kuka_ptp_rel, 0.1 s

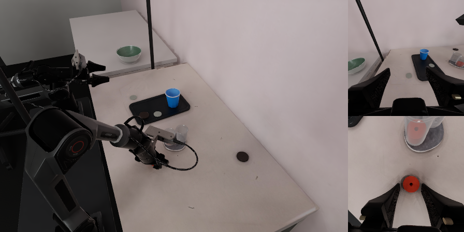R joints 29 95 -38 7 19 -19, 259 -130 18, 26 24 -94, 67 -74 -1, 52. L joints -2 -1 1 5 17 -7, 184 294 165, 97 0 -26, 0 -100 -1, 94. Camera 142 -600 702, 29 67 -69, 92 -39 0

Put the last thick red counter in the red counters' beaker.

R: PTP_REL {A1 0.01, A2 0.28, A3 0.42, A4 0.49, A5 -0.36, A6 -0.58}
R: GRIP(52.6)
L: GRIP(93.8)
